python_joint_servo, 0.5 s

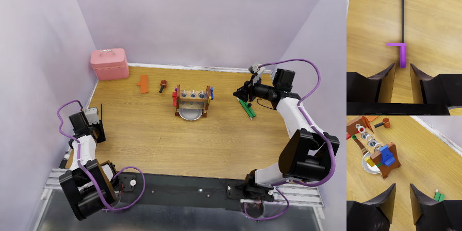R joints -9 85 64 -17 -52 -31, 396 -241 205, 61 70 -37, 76 -65 0, 29. L joints 32 55 22 -19 11 12, 204 407 35, 61 17 -78, 27 -96 1, 29. Camera -171 36 843, 54 2 -84, 6 -100 2
right.servo_j([-0.157, 1.478, 1.123, -0.291, -0.905, -0.543])
right.gripper.move(0.029)
left.servo_j([0.559, 0.959, 0.389, -0.335, 0.191, 0.215])
left.gripper.move(0.029)

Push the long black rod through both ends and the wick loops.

right.gripper.move(0.030)
left.servo_j([0.528, 1.073, 0.370, -0.184, 0.163, 0.185])
